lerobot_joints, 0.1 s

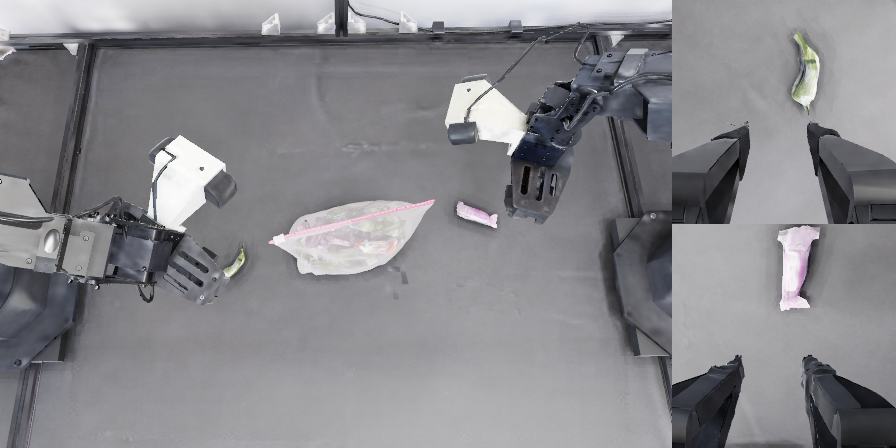R joints -29 -7 40 10 60 -17, 100 -218 90, -16 4 -99, 94 -31 -17, 30. L joints -4 -11 43 16 52 -68, 31 187 92, 21 -13 -97, -57 -82 -2, 30. Camera -117 5 680, 30 1 -95, -1 -100 -2
{"right_j1.pos": -29.2, "right_j2.pos": -7.0, "right_j3.pos": 39.8, "right_j4.pos": 10.3, "right_j5.pos": 60.3, "right_j6.pos": -16.9, "right_grip.pos": 53, "left_j1.pos": -3.9, "left_j2.pos": -10.6, "left_j3.pos": 43.1, "left_j4.pos": 16.4, "left_j5.pos": 52.2, "left_j6.pos": -67.9, "left_grip.pos": 53}

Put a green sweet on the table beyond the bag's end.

{"done": true}
